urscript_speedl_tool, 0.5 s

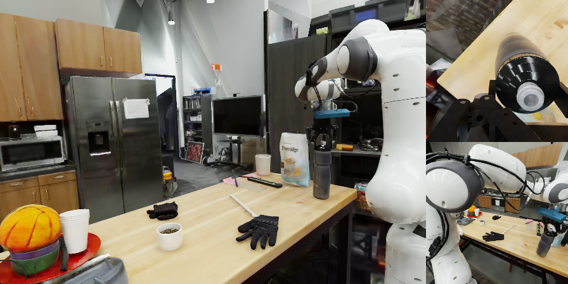R 489 199 1103, 3 100 0, -100 3 7, 65. Camera 432, -1 14 99, 100 4 0

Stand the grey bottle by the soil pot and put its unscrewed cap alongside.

speedl(in_tool([0.000, 0.000, -0.071, 0.01, -0.01, -0.01]), a=5)
rq_move(185)
